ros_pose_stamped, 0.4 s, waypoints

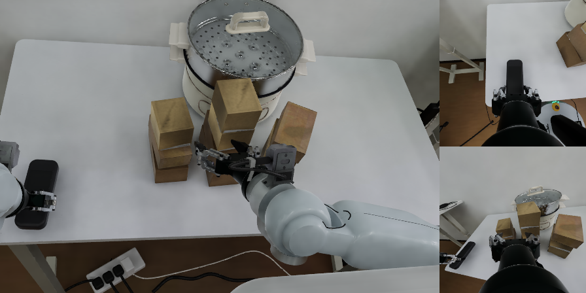R 462 49 209, 80 27 -53, 18 -96 -22, 83. L 413 418 47, 34 -5 -94, -9 -100 2, 62. Camera 8 202 915, 52 -19 -83, -11 -98 16
right_pose: {position: {x: 0.4624, y: 0.0488, z: 0.2087}, orientation: {x: -0.874, y: -0.028, z: -0.464, w: 0.138}}
right_gripper: {position: 0.0834}
left_pose: {position: {x: 0.4132, y: 0.4180, z: 0.0467}, orientation: {x: 0.983, y: -0.043, z: 0.176, w: 0.018}}
left_gripper: {position: 0.0620}

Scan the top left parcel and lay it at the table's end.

right_pose: {position: {x: 0.4679, y: 0.0823, z: 0.1760}, orientation: {x: -0.823, y: -0.053, z: -0.556, w: 0.105}}
left_pose: {position: {x: 0.4559, y: 0.3826, z: 0.0252}, orientation: {x: 0.973, y: -0.059, z: 0.208, w: 0.084}}
left_gripper: {position: 0.0212}
